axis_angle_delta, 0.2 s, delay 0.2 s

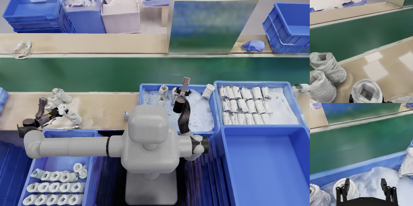R 466 -247 184, 80 -29 -53, -34 -94 1, 69. L 346 637 112, 73 -34 -60, -41 -91 2, 57. Camera -199 -11 1237, 47 -2 -88, -2 -100 1

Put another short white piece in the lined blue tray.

right position: 0.0 0.0 0.0; rotation: -0.68 -0.19 -0.71 0.1; gripper: 7.1
left position: 9.7 -6.2 4.6; rotation: 0.04 -0.09 -1.00 11.6; gripper: 1.6
